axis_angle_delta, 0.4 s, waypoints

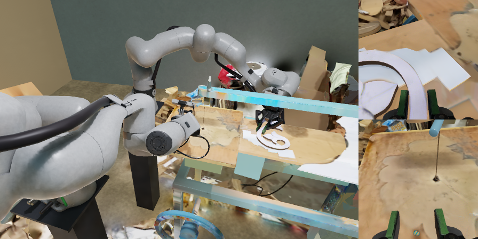R 333 5 104, -2 89 -45, 100 2 -1, 38. L 636 201 18, -35 -80 -48, -91 40 0, 20. Camera 533 -734 652, -25 79 -56, 95 30 0

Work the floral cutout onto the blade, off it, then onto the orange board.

right position: 0.0 0.0 0.0; gripper: 3.8
left position: 0.1 -0.3 0.1; rotation: -0.52 0.29 0.80 1.2; gripper: 3.3
